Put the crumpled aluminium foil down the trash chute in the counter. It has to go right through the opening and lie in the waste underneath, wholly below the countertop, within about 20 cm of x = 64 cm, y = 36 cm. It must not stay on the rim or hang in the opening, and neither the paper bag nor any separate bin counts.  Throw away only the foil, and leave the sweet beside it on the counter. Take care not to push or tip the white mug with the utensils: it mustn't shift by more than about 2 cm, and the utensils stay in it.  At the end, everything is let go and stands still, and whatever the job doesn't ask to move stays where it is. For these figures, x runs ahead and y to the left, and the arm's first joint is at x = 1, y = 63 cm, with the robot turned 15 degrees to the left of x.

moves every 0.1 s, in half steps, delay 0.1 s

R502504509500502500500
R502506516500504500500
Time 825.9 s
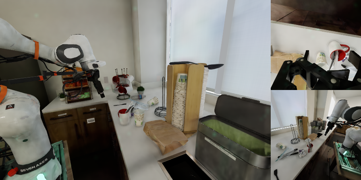C516 R447555413518598511452499588089e353474321

R504514535500512500500
R507518552500518500500
R511524577501528502500
R515528594501536502500
R520532610502548503500
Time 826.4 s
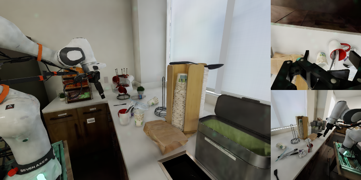C516 R447558420520598508461500592089e357470327

R522536619502554506500
R521538624502560506500
R522538629503564508500
R525538629502570506500
R528538627501572504500
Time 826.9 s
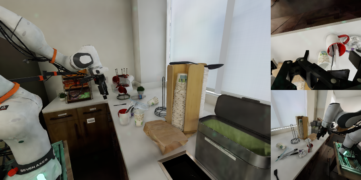C516 R448566439521598501496500600089e369464345

R529540626501574504500
R528542627502574506500
R527544622503576508500
R527548620502576509500
R531552614502576509500
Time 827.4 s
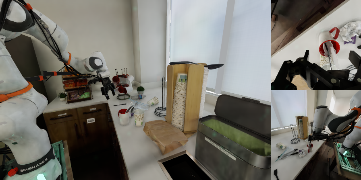C516 R451573456521597494536498593089e389462361

R534558615503576510500
R536566611503574510500
R535572606500572510500
R537580600498568507500
R538582594496564505500
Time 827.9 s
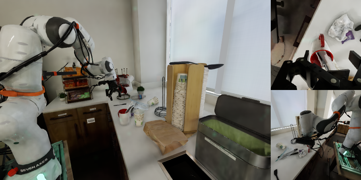C516 R457585475513599489575498566089e421472375

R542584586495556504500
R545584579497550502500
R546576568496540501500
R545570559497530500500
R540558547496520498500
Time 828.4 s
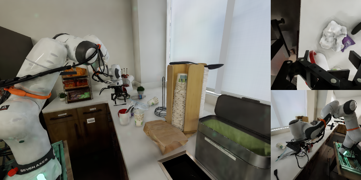C516 R463601487506599486591501542089e434487388

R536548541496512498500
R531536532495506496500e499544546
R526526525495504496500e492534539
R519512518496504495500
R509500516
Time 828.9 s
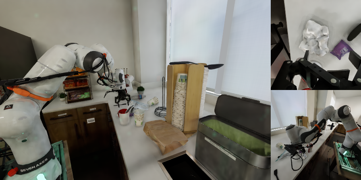C516 R468609491506599485592500539089e437495394

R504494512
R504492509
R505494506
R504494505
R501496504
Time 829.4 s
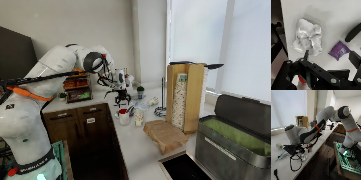C516 R469609492507599485592499538089e436496396

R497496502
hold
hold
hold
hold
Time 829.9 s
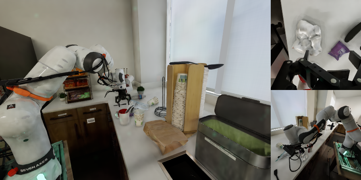C516 R468609493507598484593500537089e435496397

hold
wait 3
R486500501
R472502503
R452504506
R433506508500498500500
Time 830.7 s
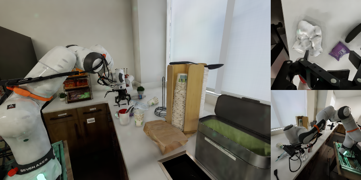C516 R467609493506598484593500538089e434496397

R431506505
R437506500e468480507
R461510494e471480504
R482512489
R498524484
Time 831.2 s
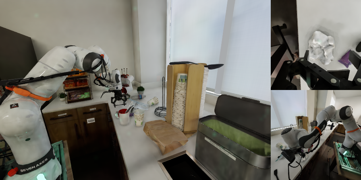C516 R456612495505598482592502538089e432496400

R504534482
R506552481
R504564482e492502509
R501568484e488508514
R498568487
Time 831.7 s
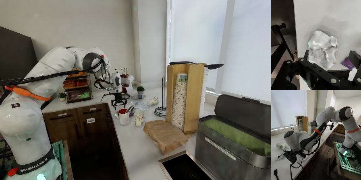C516 R458620492506598482593501537089e431497401

R492552489
R490538490
R490524493
R488520491e482490503
R488520491504498499460e479488506
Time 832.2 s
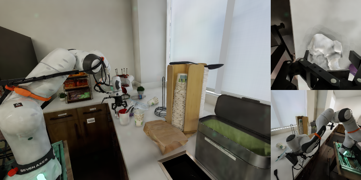C516 R458625491506598482593501537089e430499403

R487518490504498499460
R487518490504496499460
R492524486504496499460
R497528482503496500460
R493534478502496503460
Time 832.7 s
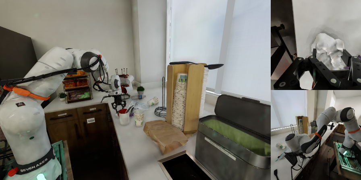C516 R457621493507598483593499537052e427497404

R490530473502496503460e486490501
R487524472500496503460e482484499
R486500471500496503460
R482478469498496501461
R482466466498496501468
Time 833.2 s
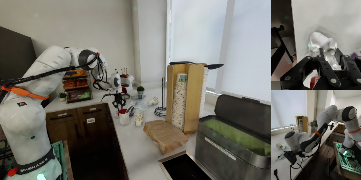C516 R457618494506599484593500536015e425494403

R485448466498496501485
R490438470
R491438472
R490456473
R490476473e480470483
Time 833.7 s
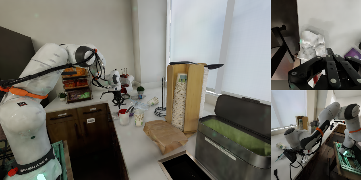C516 R456611493506599484593500536000e423491401

R488492474498494501500e483478488
R491498474498494501500
R494498475
R498496477
R498494481
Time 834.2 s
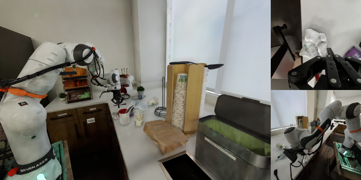C516 R455609491506598483593501537000e421489400

R499494488
R498496497
hold
R500504503
R501506504
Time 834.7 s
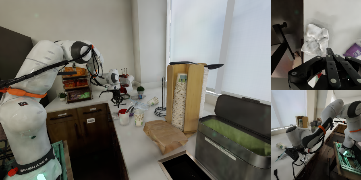C516 R455608489506598484592501538000e421487398

R501506504
R501504504
R501502504
R501502504
R501502504
R501502504
R493504500504500502540
R484504495508498504540
